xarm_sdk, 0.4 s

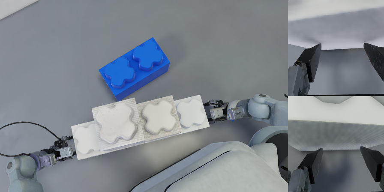R 176 -288 78, 33 46 -82, 94 -25 24, 60. L 344 308 78, 5 -57 -82, -93 26 -24, 61. Camera 161 50 1336, 17 -10 -98, -49 -87 0
right.set_servo_cartesian([175.9, -287.8, 77.6, 163.8, -30.9, 83.4])
right.set_gripper_position(503)
left.set_servo_cartesian([343.5, 308.0, 78.1, -163.7, -31.0, -114.3])
left.set_gripper_position(511)

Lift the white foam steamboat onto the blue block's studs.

right.set_servo_cartesian([180.0, -270.1, 83.8, 163.5, -32.2, 84.6])
right.set_gripper_position(497)
left.set_servo_cartesian([338.0, 290.7, 79.0, -163.4, -32.2, -115.2])
left.set_gripper_position(502)
